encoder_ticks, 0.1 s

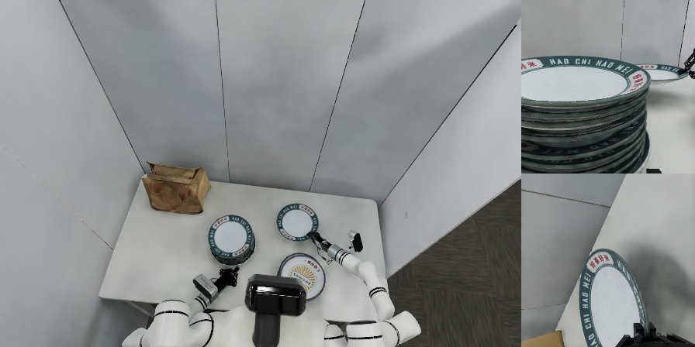R joints 14 95 -113 -64 -68 -29 183, 450 -169 80, 63 57 -53, -36 -39 -85, 7. L joints 14 -109 134 55 -1 42 -13, 287 135 36, 76 -55 -34, -58 -81 0, 0. Camera -94 24 1387, 54 3 -84, 8 -100 2
2207,3133,757,1318,1277,1717,4131,7,2205,813,3574,2673,2039,2526,1897,0

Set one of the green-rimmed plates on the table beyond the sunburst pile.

2237,3204,831,1482,1332,1636,3989,0,2205,813,3574,2673,2039,2527,1897,0
